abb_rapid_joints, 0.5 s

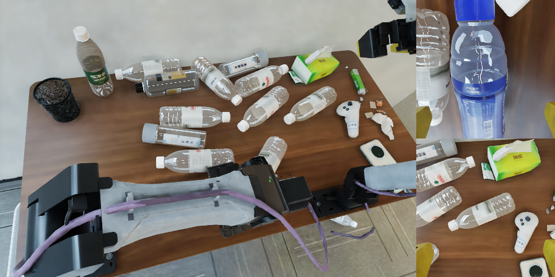R joints -12 77 97 -83 -6 -10, 274 -406 302, 47 1 -88, 0 -100 -1, 94. L joints -89 111 90 -70 -20 -2, 59 2 101, 33 1 -94, -94 -4 -33, 93. Camera -59 136 671, 42 -21 -88, -24 -96 12
T_ROB_R: MoveAbsJ [-11.7,76.6,97.5,-83.2,-6.1,-10.4], vmax, fine, tool0;
T_ROB_R: g_MoveTo 94.4;
T_ROB_L: MoveAbsJ [-89.5,110.7,90.3,-69.7,-19.7,-2.0], vmax, fine, tool0;
T_ROB_L: g_MoveTo 93.1;

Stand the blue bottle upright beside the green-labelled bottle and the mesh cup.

T_ROB_L: MoveAbsJ [-86.0,111.0,83.3,-61.5,-19.9,1.7], vmax, fine, tool0;
T_ROB_L: g_MoveTo 94.4;
